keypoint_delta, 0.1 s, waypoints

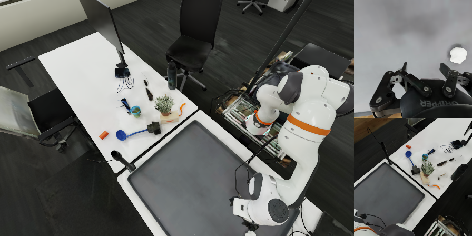R 314 932 -18, -7 100 -4, 49 0 -87, 88. Camera 1002, 0 86 51, 100 0 0

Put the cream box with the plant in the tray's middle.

R455497608492499496495499498
